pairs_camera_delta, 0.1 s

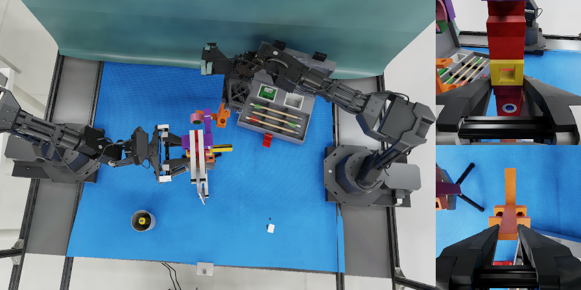R 19 -135 867, -39 31 87, 12 -92 38, 20. L -69 19 842, 99 -5 12, 7 97 -25, 30. Camera 1047, 1 -25 -97

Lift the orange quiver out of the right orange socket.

R: position x=-22 y=-10 z=+20 rotation rx=+0.5 ry=-1.1 rz=+1.7 grip=-20 | L: grip=-30
